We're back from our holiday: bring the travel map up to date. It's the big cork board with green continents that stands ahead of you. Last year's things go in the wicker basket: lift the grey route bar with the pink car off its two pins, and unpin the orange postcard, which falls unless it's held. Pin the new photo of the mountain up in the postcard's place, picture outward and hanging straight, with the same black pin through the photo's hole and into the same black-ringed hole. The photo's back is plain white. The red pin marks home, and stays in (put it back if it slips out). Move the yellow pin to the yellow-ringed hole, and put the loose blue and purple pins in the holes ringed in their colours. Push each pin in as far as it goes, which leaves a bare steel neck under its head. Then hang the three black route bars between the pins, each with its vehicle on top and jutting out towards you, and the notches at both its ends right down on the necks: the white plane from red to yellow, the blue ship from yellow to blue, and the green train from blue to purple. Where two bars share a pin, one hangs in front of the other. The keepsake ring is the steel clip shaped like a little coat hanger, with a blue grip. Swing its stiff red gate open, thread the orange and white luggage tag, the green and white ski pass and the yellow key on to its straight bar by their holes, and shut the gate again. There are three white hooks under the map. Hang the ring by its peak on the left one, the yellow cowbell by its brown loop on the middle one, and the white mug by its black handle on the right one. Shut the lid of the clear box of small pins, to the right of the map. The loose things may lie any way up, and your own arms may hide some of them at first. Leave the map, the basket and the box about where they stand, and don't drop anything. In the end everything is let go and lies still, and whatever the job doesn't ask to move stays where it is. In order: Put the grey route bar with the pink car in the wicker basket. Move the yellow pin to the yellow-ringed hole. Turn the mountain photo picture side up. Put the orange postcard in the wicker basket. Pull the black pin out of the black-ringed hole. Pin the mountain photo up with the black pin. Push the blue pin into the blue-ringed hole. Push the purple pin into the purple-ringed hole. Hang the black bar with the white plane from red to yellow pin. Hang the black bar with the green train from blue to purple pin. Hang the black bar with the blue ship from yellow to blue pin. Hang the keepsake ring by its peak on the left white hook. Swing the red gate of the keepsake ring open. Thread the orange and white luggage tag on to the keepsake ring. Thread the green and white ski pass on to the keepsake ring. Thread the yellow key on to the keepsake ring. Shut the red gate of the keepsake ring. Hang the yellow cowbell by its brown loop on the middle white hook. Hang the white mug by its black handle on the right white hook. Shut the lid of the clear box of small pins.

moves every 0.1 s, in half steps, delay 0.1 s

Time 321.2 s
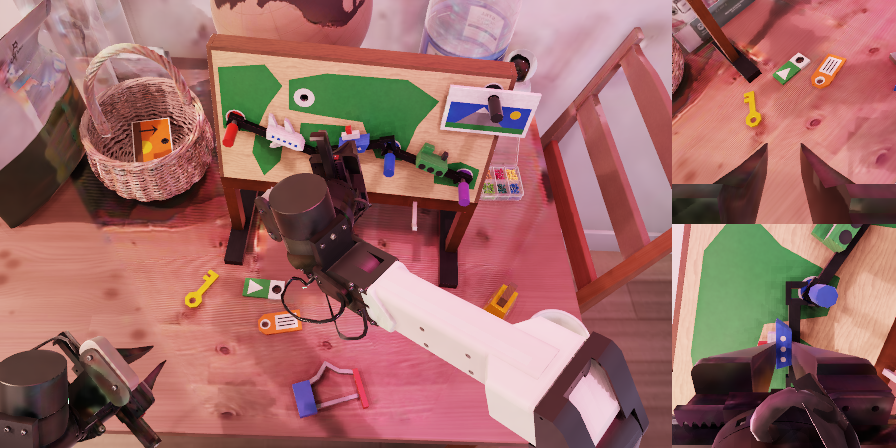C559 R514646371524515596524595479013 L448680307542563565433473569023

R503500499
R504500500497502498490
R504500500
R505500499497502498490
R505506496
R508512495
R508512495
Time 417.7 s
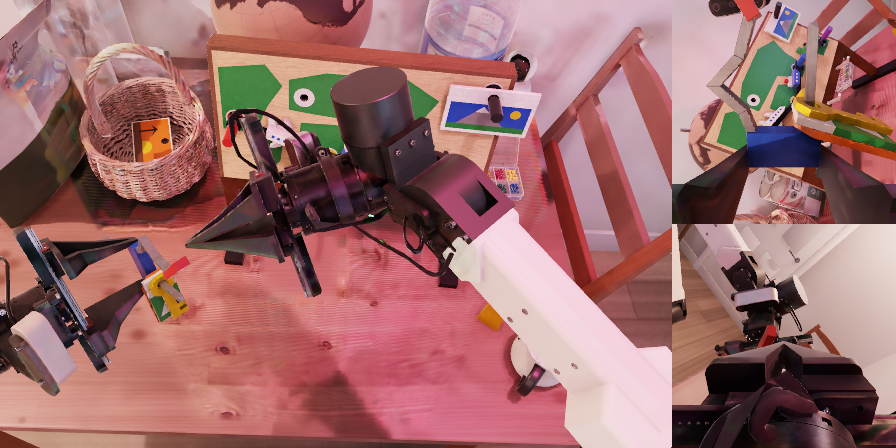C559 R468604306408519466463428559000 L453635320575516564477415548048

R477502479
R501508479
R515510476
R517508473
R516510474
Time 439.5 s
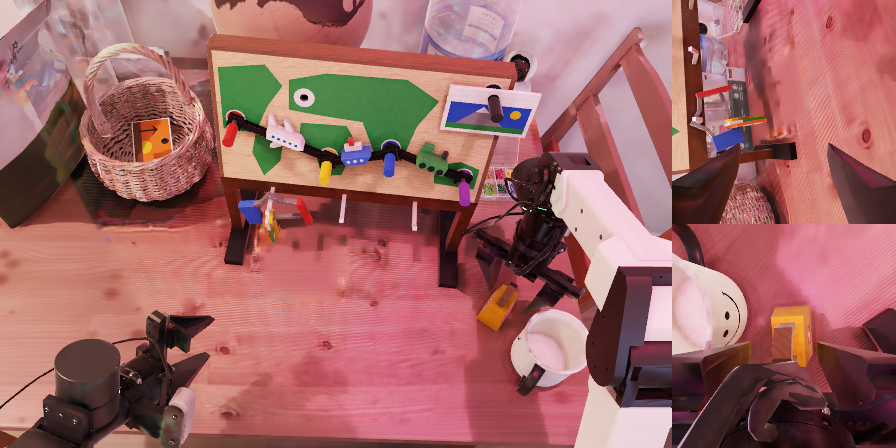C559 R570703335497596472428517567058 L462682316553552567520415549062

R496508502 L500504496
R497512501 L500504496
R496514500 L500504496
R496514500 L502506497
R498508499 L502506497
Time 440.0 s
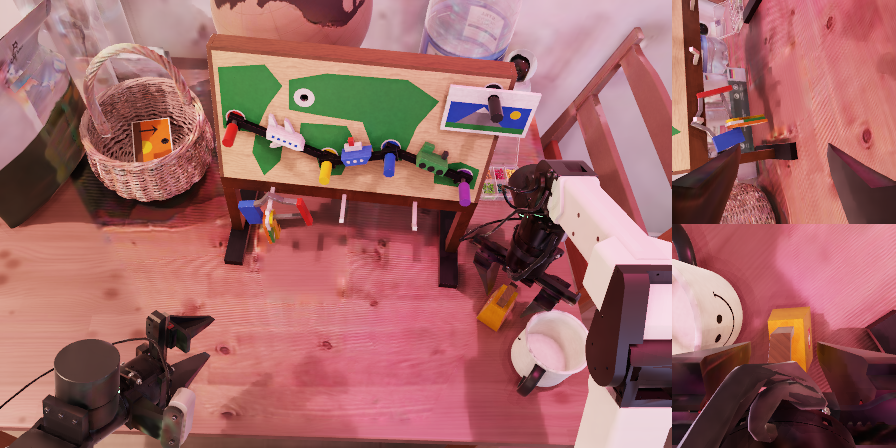C559 R570706335497596473428517567058 L462682316553552567520415549062

L501504498
hold
hold
hold
R500500500500498500460
R498500499500498500460
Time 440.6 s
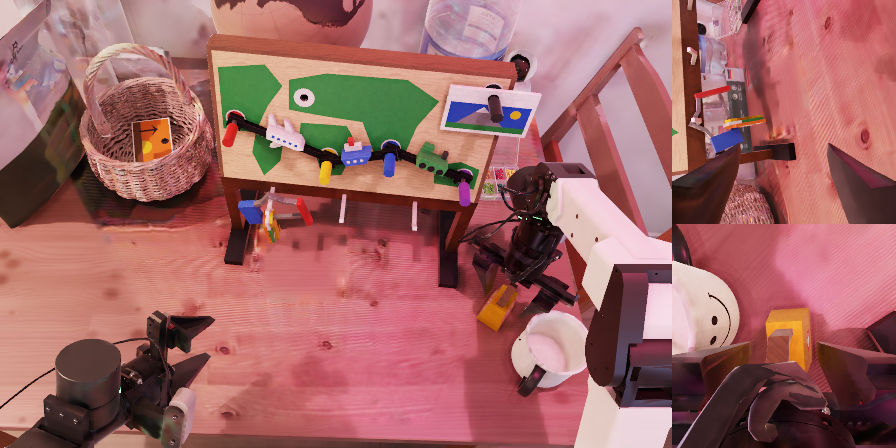C559 R570707335497596473428516567051 L462683316553552567520416550062

R500500500502498501460
R500500500501500498467
R499500502500500500467
R500500500500500500467
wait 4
R499492502
R500486500
R500488500
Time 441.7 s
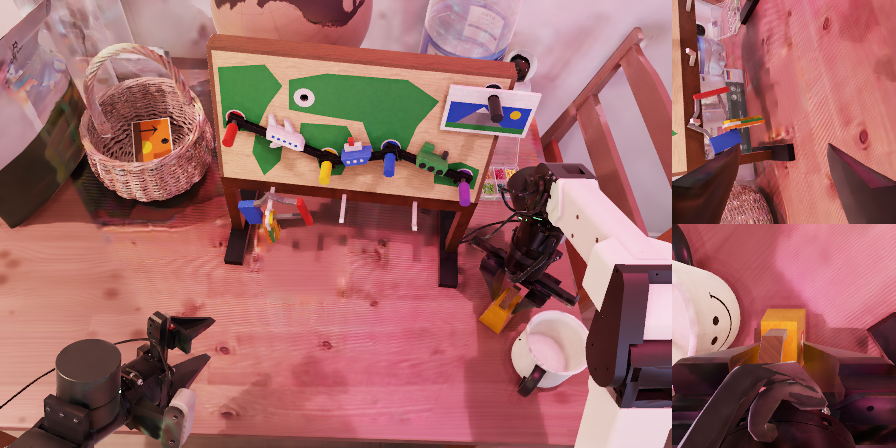C559 R570707335497596473427516567032 L462683315554552566520416550062

R499490502
R499492502
R499494502
R499494502
R499494502
R499494502
R499494502
R499494502
R499494502
R499494502
R498494503
R499494502
R499496502
R499496502
R499496502
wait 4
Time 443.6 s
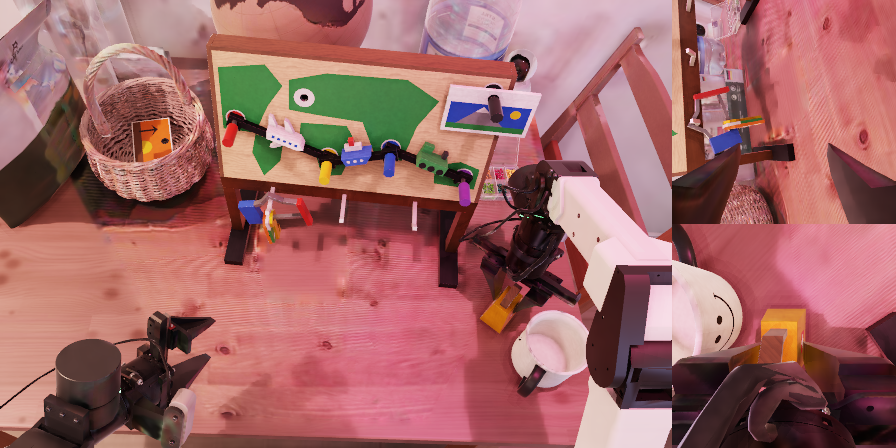C559 R570706335497596473427517567032 L462683315554552566520416550062

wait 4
R498482499 L512494500502496492500
R498464499 L522486502502490485500
R498454499 L535478505503482476500
R498454496 L541474506504476470500
R491458488506508506490 L545470506506474464500
R486462480512514512490 L545466506507472462500
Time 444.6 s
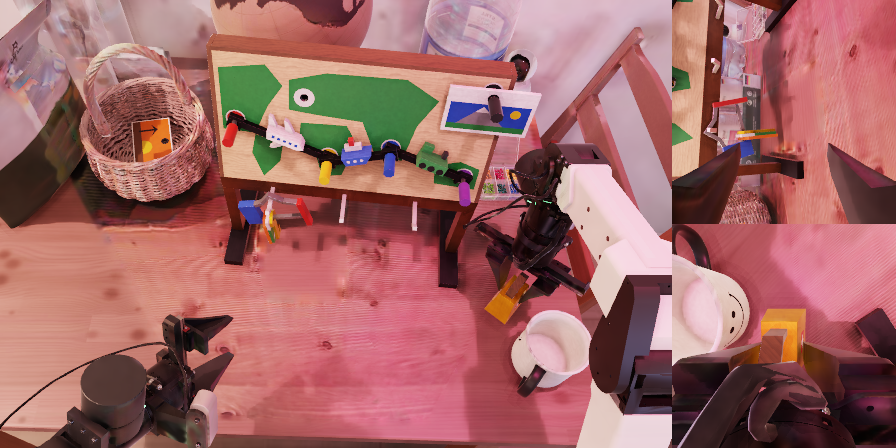C559 R570697335497597474427515567032 L471679315555543572504413549062

R475456483517520518490 L544464508506470459506
R470452489523524521490 L544464508506470459506
R462448498523528523490 L544462508506470459500
R458446503521532522490 L544458508508470460500
R452448510519532523490 L543456510509470459500
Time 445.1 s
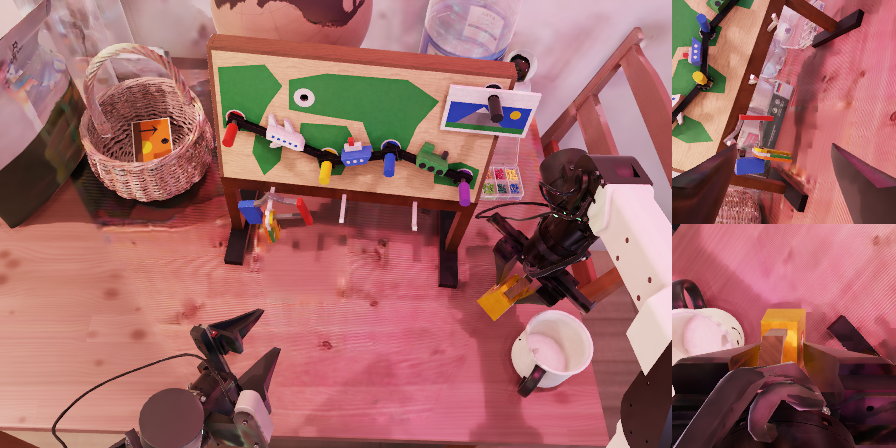C559 R563684332480598491439495579032 L484674315549526583472414543068

R447446514517532522490 L542458512507470458500
R443448521516532524490 L539460512507472458505
R442450526513532524490 L538462511506472459505
R459466522507524519490 L522472506505480473500
R457468525506522518490 L521476508504482474500
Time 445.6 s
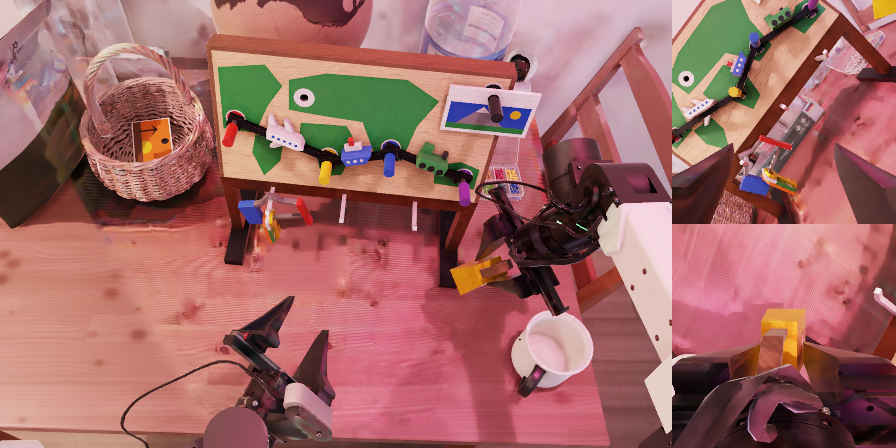C559 R551672335466594508460478589032 L496667317538510592445423531072

R447460529506524520490 L528476512505480473500
R448462527507520519490 L524478510504482474500
R447462529504520521490 L522478514503482476500
R443462533501522522490 L526480518501480475500
R440464534500520523490 L525482517503482476500
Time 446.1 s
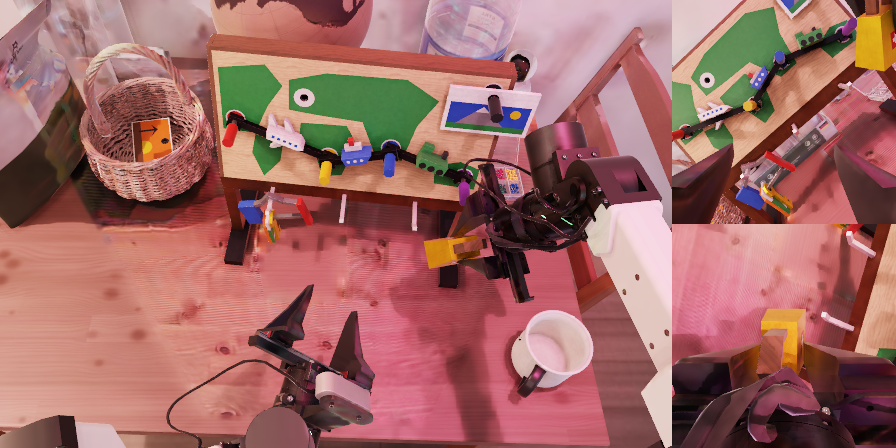C559 R541664340457589517479472594032 L504662320527500596428434520072

R439468531495518523490 L521484520504484479500
R433470529493518524490 L521484522503486480500
R435472526491516523490 L519486523501486482500
R432476520485514521490 L513492529500488484500
R433482511483512520490 L508494533500490488500
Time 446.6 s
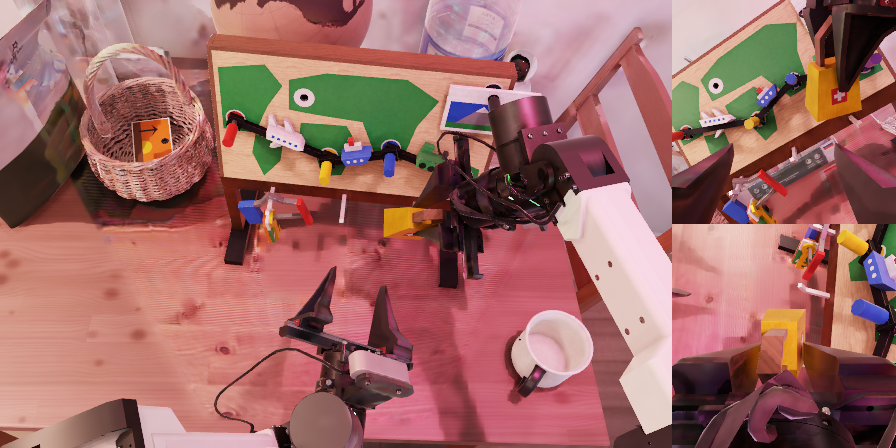C559 R525655347445581519498475597032 L513656325516493599416447510072

R442488502482510517490 L505498531500492493500
R455494496482508515490 L501502529499494497500
R463500492484504511490 L500506528
R466502486485502510490 L501504526
R473500491489500507490 L502506520
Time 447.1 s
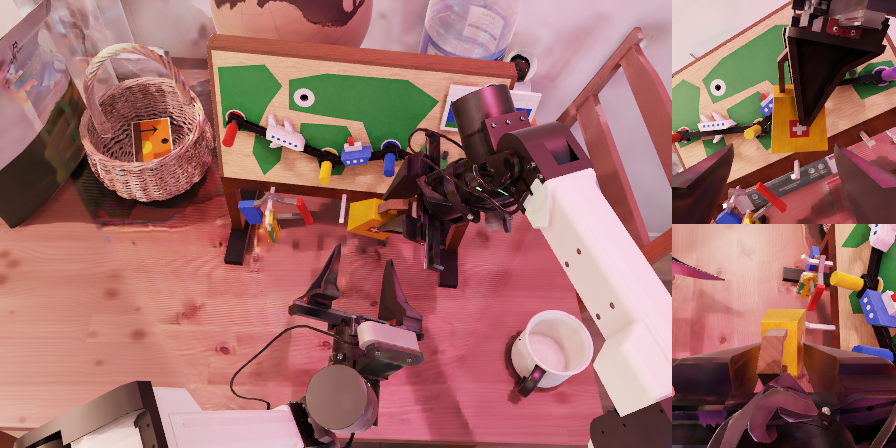C559 R514653346439578512506489599032 L514654333511492599413451506072

R481502493491500506490 L501508510
R485504491492500505490 L500508504
R486504489492500505490 L499508502
R486504489494500506490 L499508502
R486504489495500504490 L499508502
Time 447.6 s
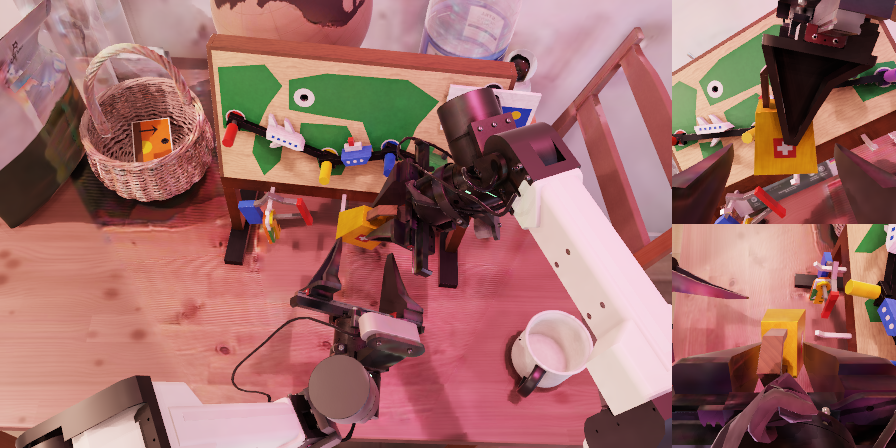C559 R511654343437578507507496600032 L514654334511492599413451506072

R485500493497498505490 L497508501
R489496498 L497508501
R493496500 L497508501
R495498501 L499508502
R495498501 L499508502
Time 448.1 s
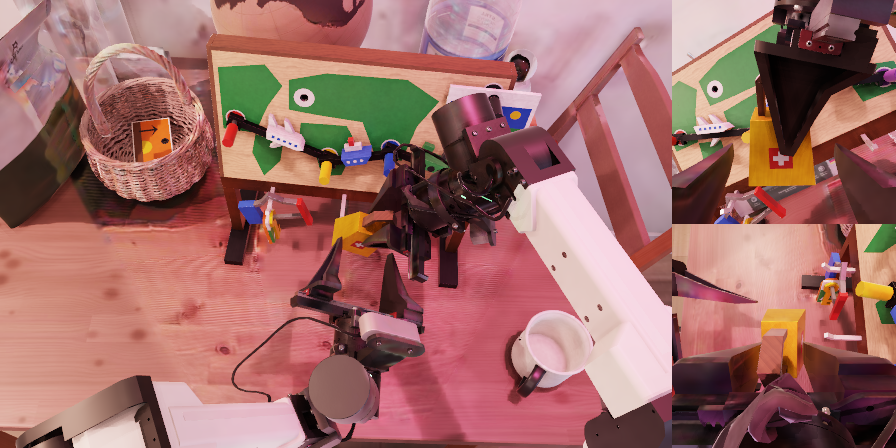C559 R510654341437577505507499600032 L514654334511492599413451506072

R495498501 L497506501
R493498503 L497504501
R493496503 L497504501
R493496503 L497504501
R493496503 L497504501
R495496501 L497504501
R495498501 L497504501
R496498502 L497504501
R496498502 L497504501
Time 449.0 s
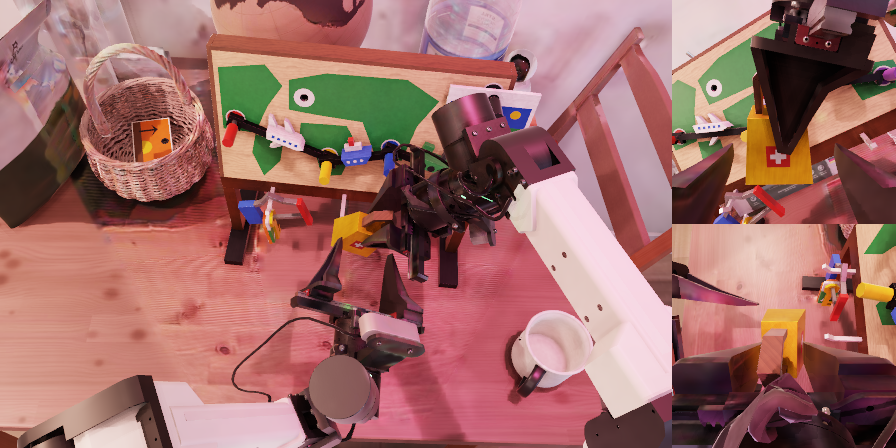C559 R510654341436577505507499600032 L514655334511492599413451506072

R496498502
R496498502
R496498502
R496498502
R496498502
R496500502
R498500503
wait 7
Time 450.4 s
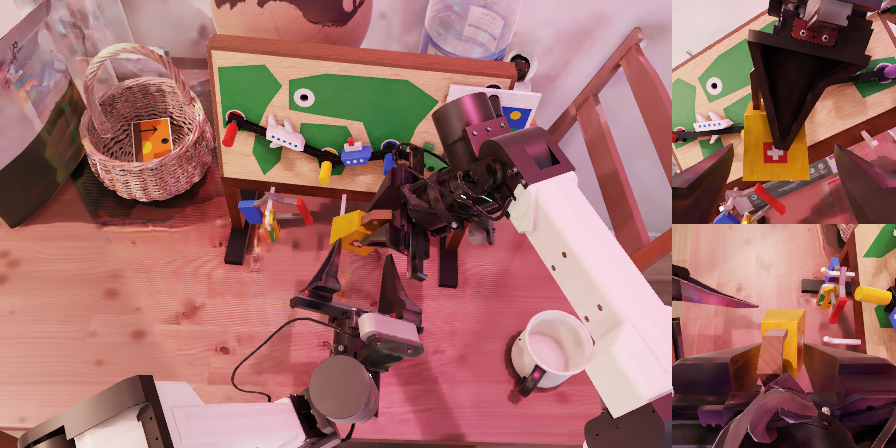C559 R509654341436576505506498600032 L514655334511492599413451506072

L503498507499500497500
L504498512497500493500
L504496516498500492500
L506496518498502492500
L506496520
L507496519
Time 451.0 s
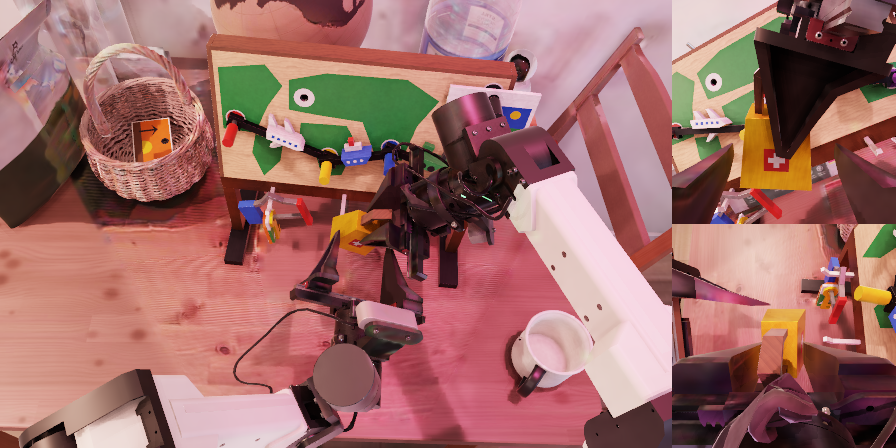C559 R509654341435576505506498600032 L514655338509493599411456505072

L507498516
L508498514
L508496514
L507496516
L507496511
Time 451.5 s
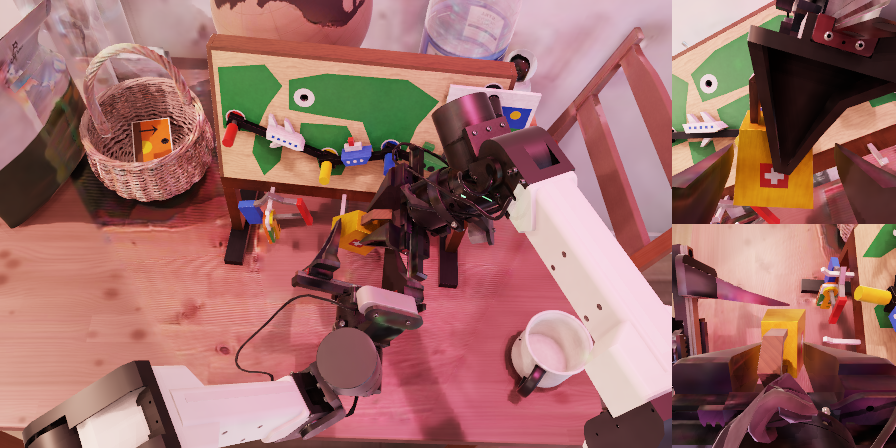C559 R509654341435576505507499600032 L515655341510494599410456506072

L506498506
L506498501
L504498500
L504498500
hold
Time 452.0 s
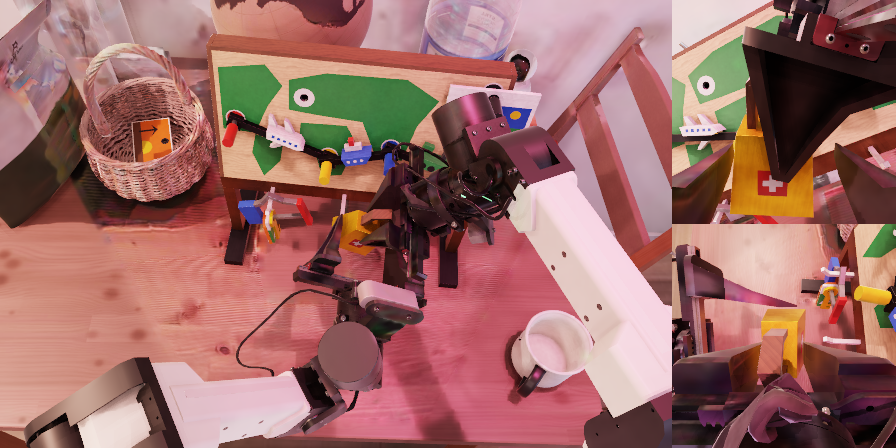C559 R509654341435576505507499600032 L515654343510494599410456506072

hold
hold
L503498499500500500460
L503498499500500500460
L504500500499502502460
R494496499 L508500498501504503460
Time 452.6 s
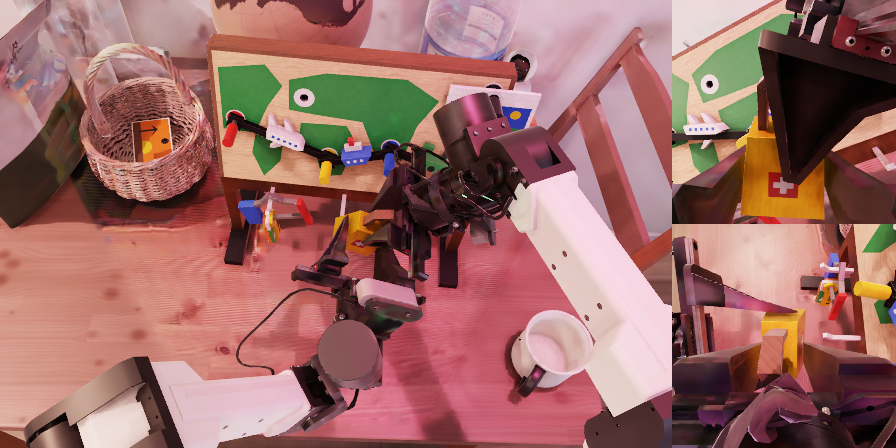C559 R510654342436577505507499600032 L514654343508494599410456505049

R494496499 L509502496501504503460
R494496499 L509500496501504503460
R496496500 L509500496
R496496500 L509500496
R496496500 L508500498
R496496500 L509500496
R496496500 L509500496
R496496500 L509500496
R498496499 L508500498
L509502496
L509502496
L508500498
L509500496
L508502498
L508502498
L509500496
L509500496
L508502498
L509502496
L508502498
L509502496
L509502496
L509502496
L509502496
L509502496
L509502496
L509502496
R498500499500500500516 L508502498
R498500499500500500516 L508502498
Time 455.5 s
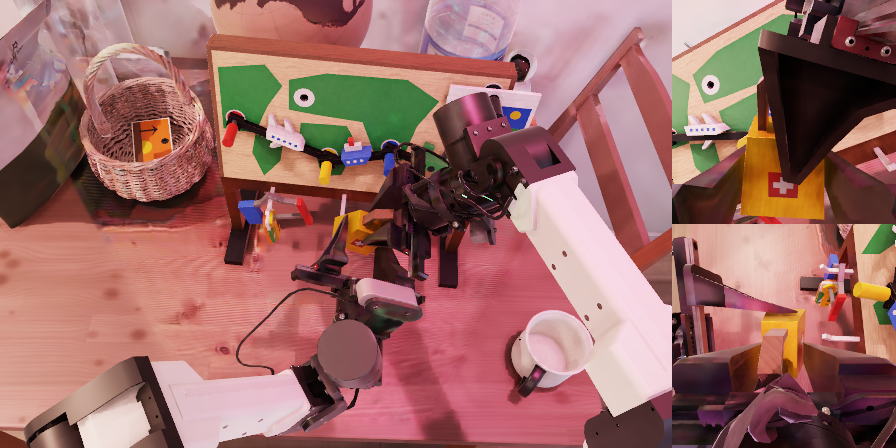C559 R510654342436577506507499600032 L514654343508493599410456504049

R498500499500500500513 L507500497
R519518507498506487500 L485492505500494496490
R519518507498506487500 L485492505500494496490
R519518507500504488500 L485494505500494496490
R519520507500504488500 L485494505500494496490
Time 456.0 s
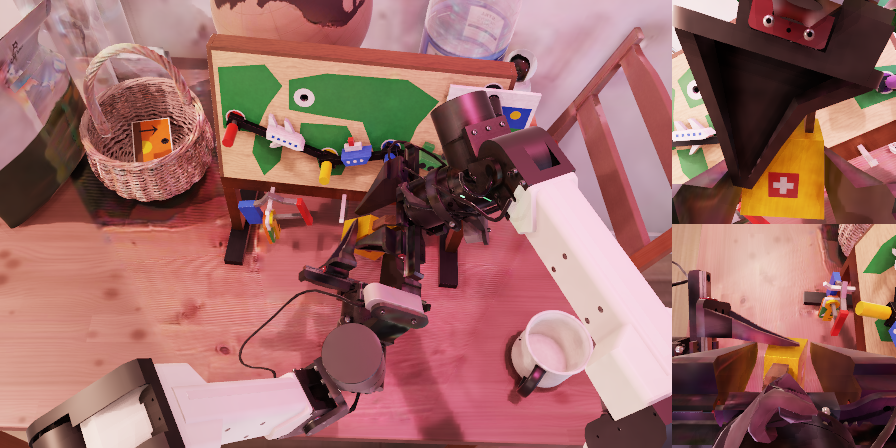C559 R507651340432573504505499600046 L517655342513494599412454509049

R517520506500504488500 L485494505500494496490
R517520506500504488500 L485494505500494496490
R527510505500504488500 L485494505500494496490
R535498505500504488500 L485492505500494496490
R543492503501504487500 L485494505500494496490
R546494502499504486500 L484494504500492496490
R548498501499506483500 L482492506500492496490
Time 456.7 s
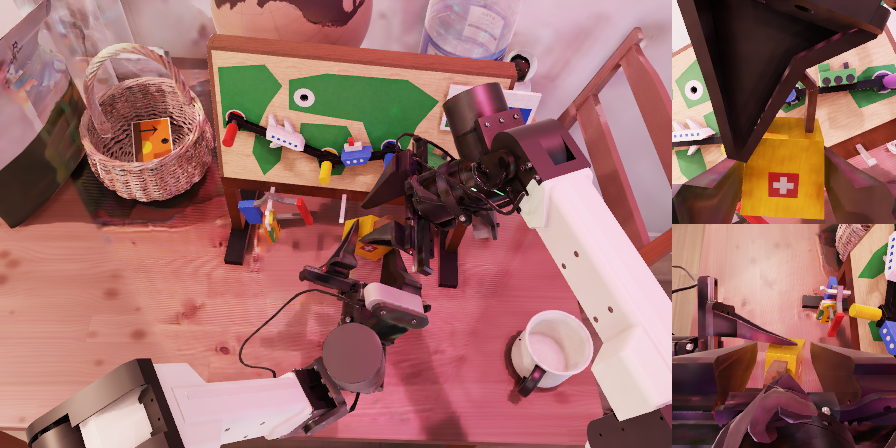C559 R509647340430571504505498600046 L517655342514495599412454510049

R548504501497506482500 L482492506501492494490
R540516503497506482500 L482492506501492494490
R533524504497504482500 L482490506501492494490
R527530505497504482500 L482492506501492494490
R526530507497506482500 L482492506501492494490
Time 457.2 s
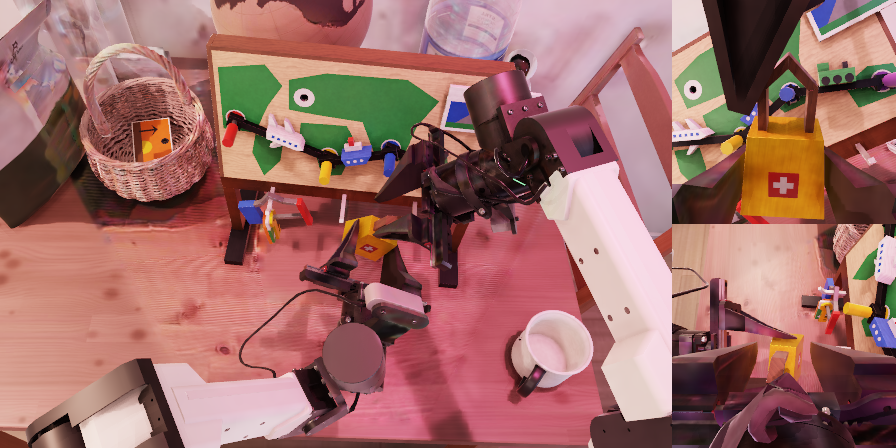C559 R512642339430571505505498600046 L517655342514495599412453510049

R525530508499506483500 L482492506501492494490
R527532509499506483500 L482492506501492494490
R527530509499506483500 L482492506501492494490
R526528507499506483500 L484494504500492496490
R526528507499506483500 L488496504501494498490
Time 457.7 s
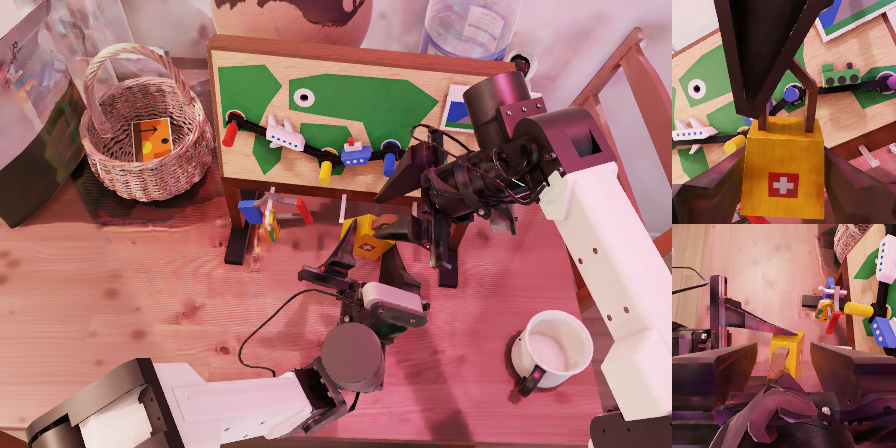C559 R512643339430571504504498600046 L516655342512494599411455508049

R526526507499506483500 L495496501
R525526508499506483500 L495496501
R528526508499506483500 L495498501
R528526508499506483500 L495498501
R526528507499506483500 L495498501
R526528507499506483500 L496498502
R526526507499506483500 L497498501
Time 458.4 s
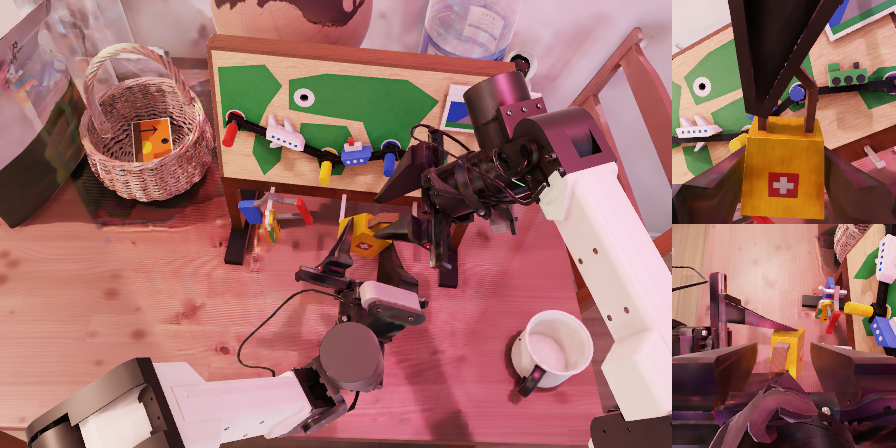C559 R512643339430571504504498600046 L516655343511494599411455507049

R525526508499506483500
R526526507499506483500
R526526507499506483500
R526526507499506483500
R526526507499506483500
R526528507499506483500
R526526507499506483500
R524522507498504485500
R522522506499504486500
R521524508499504486500
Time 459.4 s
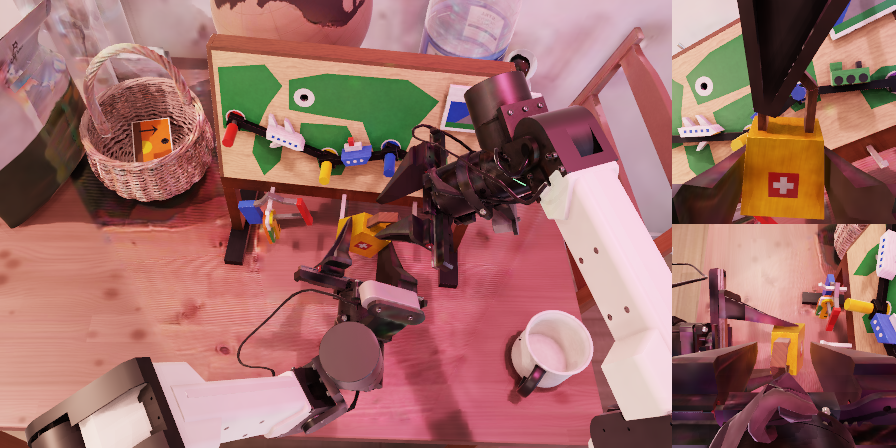C559 R513643339431572504505499600046 L515655343510494599411455507049

R521524508499504486500
R521520508499504486500
R521522508499506486500
R521524508499506486500
R521524508499504486500
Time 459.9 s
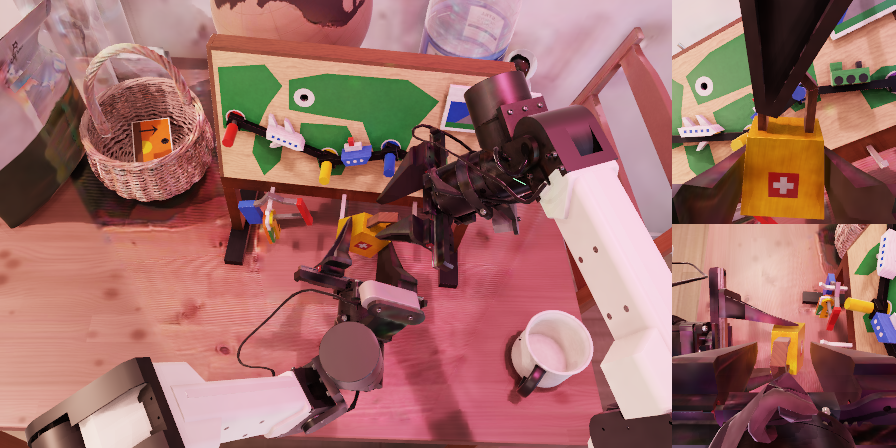C559 R513643339431572504505499600046 L515655343510494599411455507049

R519520507498504487500
R519520507498504487500
R538516500501512487500 L494518499496500491490
R556508492504520486500 L489536498493500484490
R575498485511526486500 L484556495490500478490
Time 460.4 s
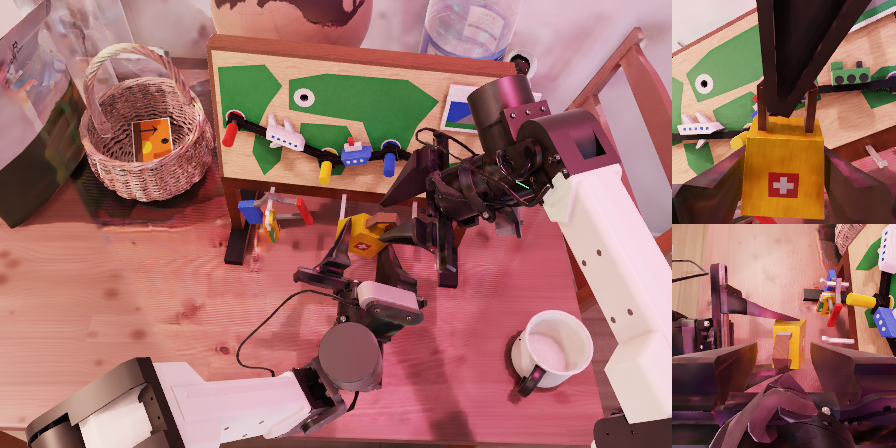C559 R515643338432573506507499600046 L515656342510494599410458507049

R582500480514528488500 L483566494488500474490
R576504483514524488500 L483560494488500477490
R574508479516524489500 L483558497490500475490
R575514473516524489500 L483560501488498474490
R578514472516526489500 L482562503488498474490
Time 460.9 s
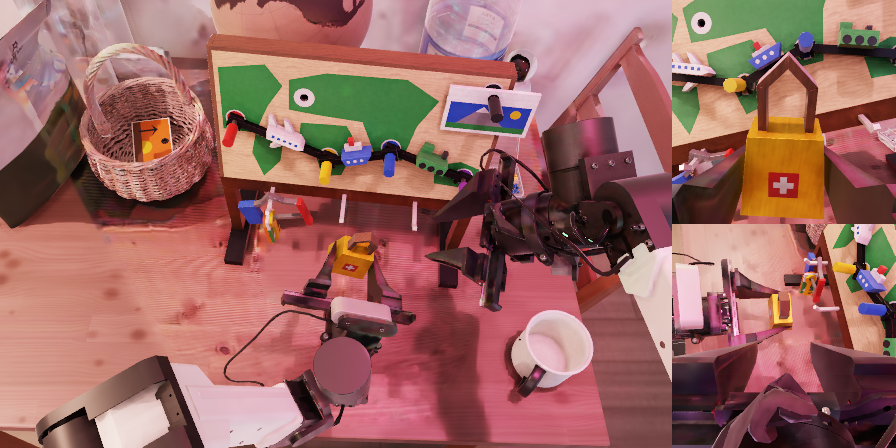C559 R529640331433570525523487597046 L511668341510500600403476510049

R577518470516526489500 L483558508488500477490
R578524468516526489500 L484558514489500479490
R569524472514524488500 L489548514492500483490
R563524477514522485500 L493540519492500486490
R558524481512520484500 L495532523495502490490
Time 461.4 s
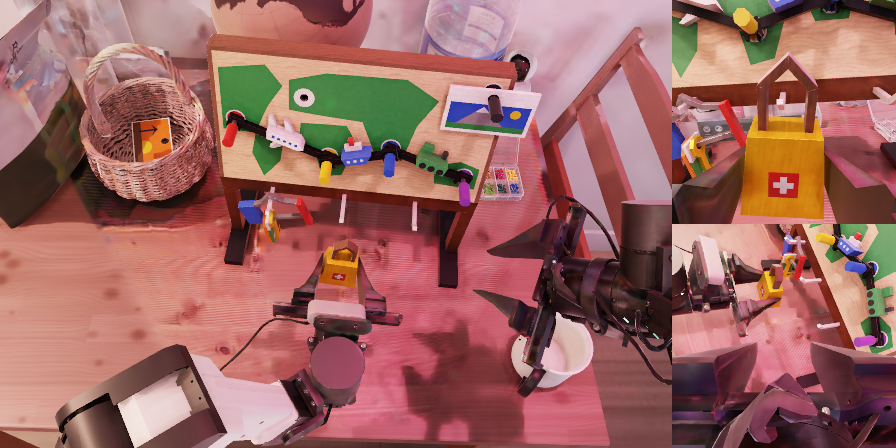C559 R543641322438566544537475590046 L508678343509506599401493509049

R555524487508520484500 L497528524495502492490
R541522494504516486500 L500520516496502495490
R539520498502514485500 L501512514
R540518499503514483500 L502512515
R540518499503514483500 L500512516
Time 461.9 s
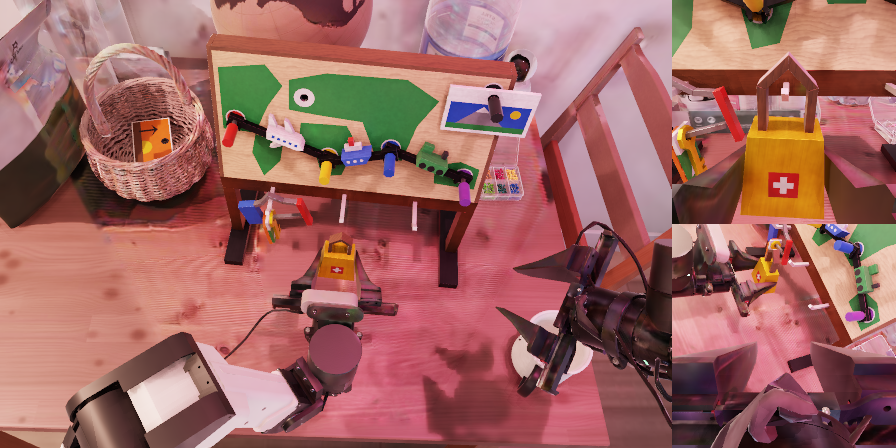C559 R549642319444564552543469585046 L508681348510507599401499510049

R538518500500512484500 L500512512
R529516502499510486500 L500510512
R524516503498510487500 L501512514
R521516504497508489500 L501512517
R521516504497508489500 L501512514
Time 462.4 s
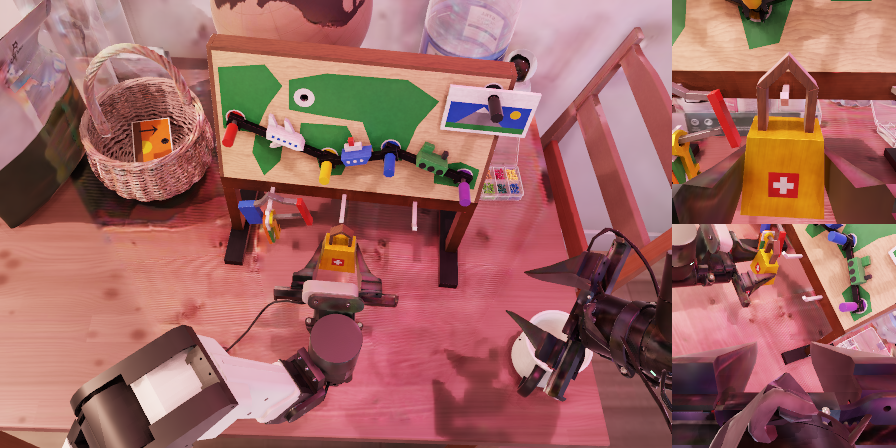C559 R552643318447564555544465583046 L508682351510507599401499510049

R521516504497508489500 L500510507
R521514504497508489500 L498510503
R521514504497508489500 L499510502
R521514504497508489500 L499510502
R520514503497508489500 L499510502
R520514503497508489500 L499510502
R520514503497508489500 L499510502
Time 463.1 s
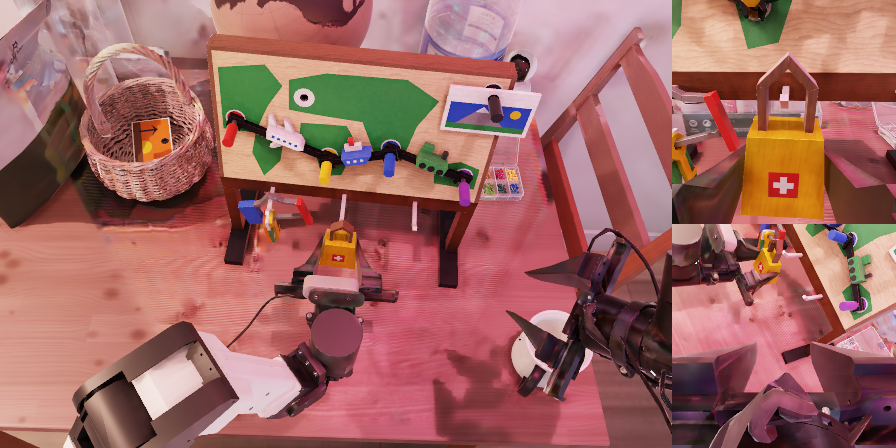C559 R552643318447564555545466583046 L508682352510507599401499510049

R521514504497508489500 L500508500
R521514504497508489500 L500504500
R515512502496506491500
R515512502498506492500
R515510502498506492500
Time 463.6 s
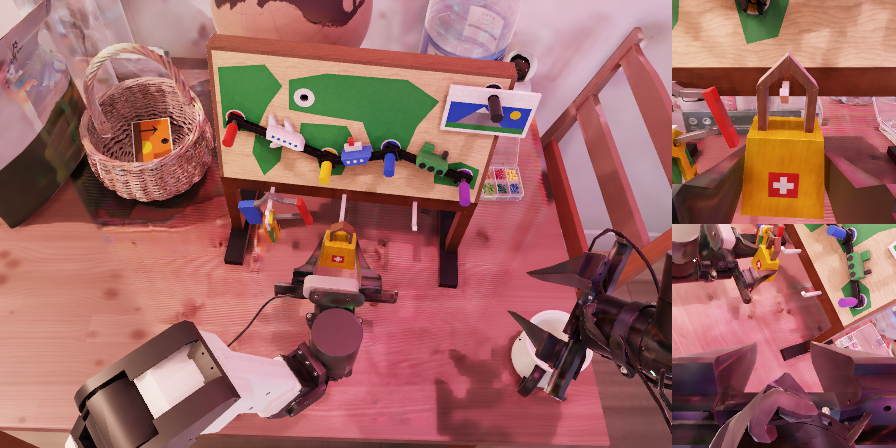C559 R553644318449565556545465582046 L508683352510508599401498510049

R515510502498506492500
R514510504498506492500
R514510504497506493500
R512508503497506493500
R513508501500504493500
R513508501500504493500
